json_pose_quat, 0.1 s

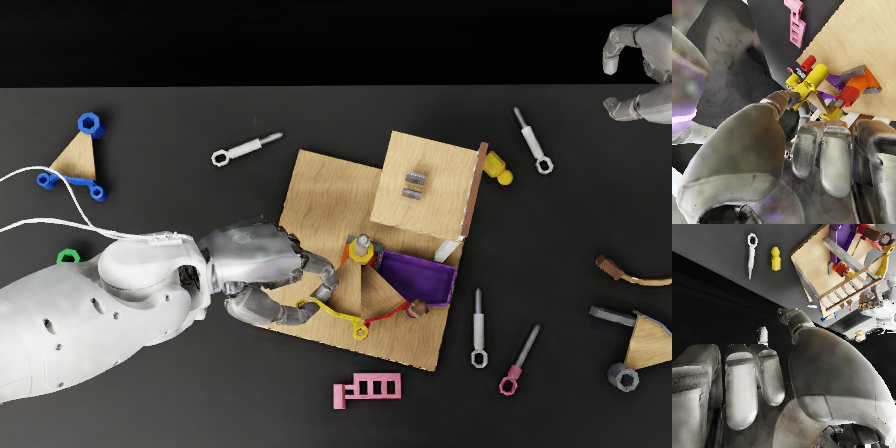R 583 -268 250, 2 26 -97, -100 6 0, 30, tips -50 -75 196, -46 -112 196, -26 -77 96, -8 -80 90, 10 -86 79. L 346 52 137, -39 -59 -70, 87 -48 -8, 2, tips -41 90 187, -40 98 187, -25 79 99, -6 81 93, 14 87 84. Camera 260 33 1030, 20 0 -98, 2 -100 0
{"right": {"position": [0.583, -0.268, 0.250], "rotation": [0.095, -0.681, 0.721, 0.090], "gripper": 0.030, "thumb": [-0.050, -0.075, 0.196], "index": [-0.046, -0.112, 0.196], "middle": [-0.026, -0.077, 0.096], "ring": [-0.008, -0.080, 0.090], "little": [0.010, -0.086, 0.079]}, "left": {"position": [0.346, 0.052, 0.137], "rotation": [0.164, 0.786, 0.484, -0.347], "gripper": 0.002, "thumb": [-0.041, 0.090, 0.187], "index": [-0.040, 0.098, 0.187], "middle": [-0.025, 0.079, 0.099], "ring": [-0.006, 0.081, 0.093], "little": [0.014, 0.087, 0.084]}}

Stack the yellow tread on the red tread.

{"right": {"position": [0.583, -0.268, 0.249], "gripper": 0.031, "thumb": [-0.049, -0.075, 0.196], "index": [-0.046, -0.111, 0.196]}, "left": {"position": [0.345, 0.052, 0.133], "rotation": [0.163, 0.787, 0.483, -0.348], "gripper": 0.000, "thumb": [-0.041, 0.089, 0.188], "index": [-0.041, 0.099, 0.188]}}
